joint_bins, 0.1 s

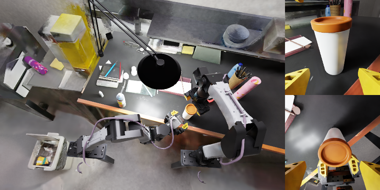R joints 12 87 73 -76 -1 69, 250 -253 151, -1 2 -100, -84 -55 0, 81. L joints -76 137 61 67 -26 -2, 205 -205 51, 64 -76 -13, -77 -64 -3, 73. Camera -99 -1 908, 46 3 -89, 7 -100 0

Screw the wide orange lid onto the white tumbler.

128 128 128 128 128 128 219 128 128 128 128 129 128 201
